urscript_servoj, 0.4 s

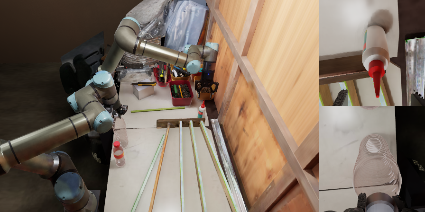R joints 126 -117 122 -106 -79 -46, 174 20 269, 3 26 -96, -99 11 0, 29. L joints 81 -59 74 -105 -118 92, 683 227 188, -8 -47 -88, 98 -17 0, 67. Camera 354 -769 1115, 4 71 -71, 100 -4 1
servoj([2.1904, -2.0403, 2.1247, -1.8487, -1.3827, -0.8111]) # right
rq_move(170) # right
servoj([1.4093, -1.0348, 1.2977, -1.8254, -2.0657, 1.6040]) # left
rq_move(59) # left

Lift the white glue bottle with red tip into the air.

rq_move(254) # right
servoj([1.3916, -0.9945, 1.3955, -1.9735, -2.0660, 1.5837]) # left
rq_move(98) # left
